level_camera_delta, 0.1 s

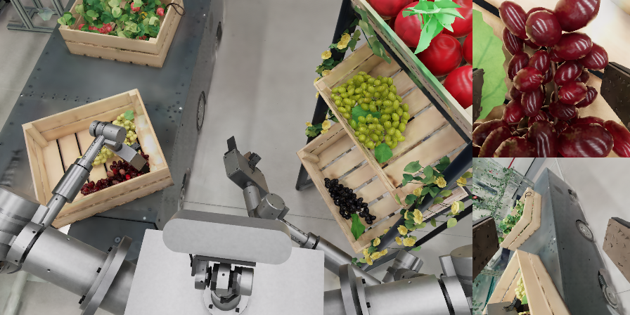R 11 1032 624, -16 31 94, 60 79 -16, 78. L -366 1262 699, 18 97 13, 80 -7 -59, 78. Camera 1313, 0 87 50, 100 0 0

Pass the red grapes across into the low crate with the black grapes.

R500500500 L501504500500500500500
